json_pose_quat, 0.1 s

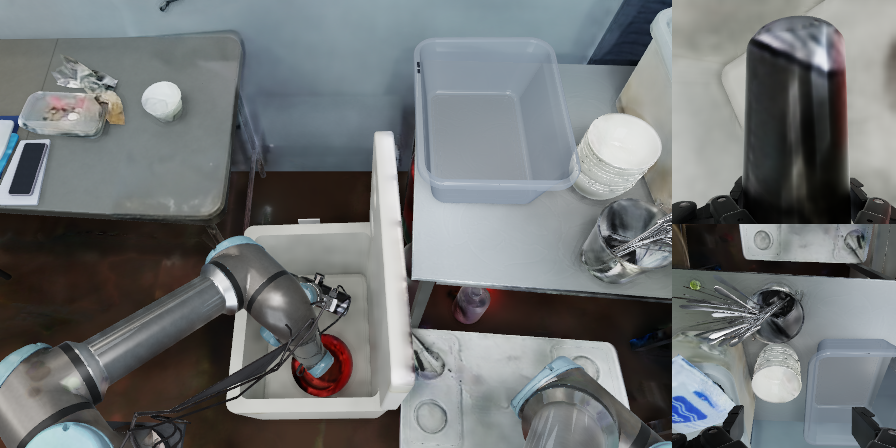R 371 -463 1218, 48 -2 -87, 2 100 -1, 88. L 548 161 178, 36 -2 -93, -86 37 -34, 77. Camera 6 -1 1728, 46 6 -89, 3 -100 -5
{"right": {"position": [0.371, -0.463, 1.218], "rotation": [0.250, 0.009, 0.968, -0.007], "gripper": 0.088}, "left": {"position": [0.548, 0.161, 0.178], "rotation": [0.146, -0.548, 0.816, -0.111], "gripper": 0.077}}

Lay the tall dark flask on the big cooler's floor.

{"left": {"position": [0.551, 0.152, 0.106], "rotation": [0.043, -0.668, 0.736, -0.106], "gripper": 0.038}}
